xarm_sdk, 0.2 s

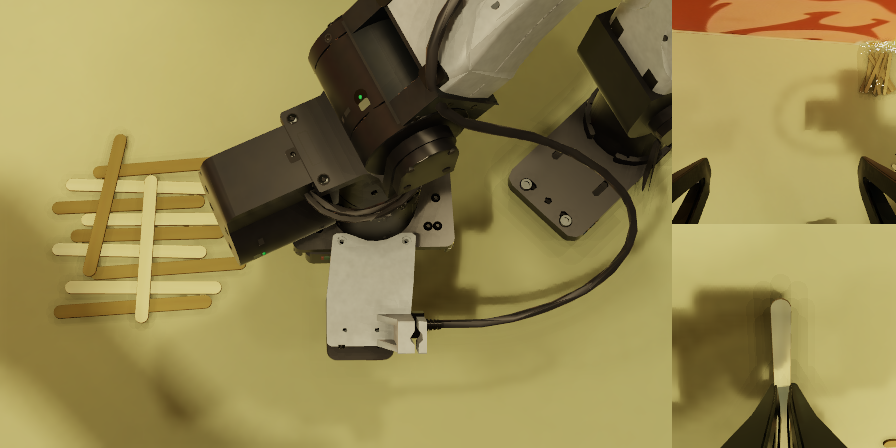R 68 -100 23, 1 2 -100, 67 74 2, 8. L 275 355 309, 48 0 -88, 1 -100 1, 98. Camera -88 74 737, 24 -22 -94, -69 -72 0
right.set_servo_cartesian([67.5, -100.3, 22.9, 178.8, -0.3, 138.1])
right.set_gripper_position(72)
left.set_servo_cartesian([275.3, 355.2, 309.0, 179.6, -28.5, 0.9])
left.set_gripper_position(850)

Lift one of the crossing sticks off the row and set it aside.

right.set_servo_cartesian([65.5, -106.7, 19.6, 180.1, 0.3, 138.1])
right.set_gripper_position(37)
left.set_servo_cartesian([275.4, 355.2, 309.1, 179.6, -28.6, 0.9])
